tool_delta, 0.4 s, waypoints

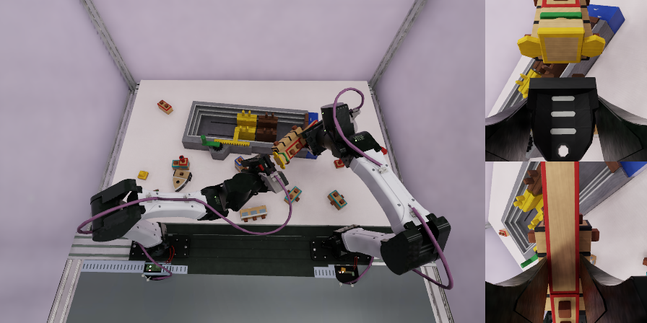R 190 720 479, -13 72 68, 51 64 -58, 31. L 60 753 401, 64 17 74, 50 64 -58, 63. Camera 935, -1 88 48, 100 2 0

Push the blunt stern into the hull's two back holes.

R500500500500500500469 L500504504500499501459
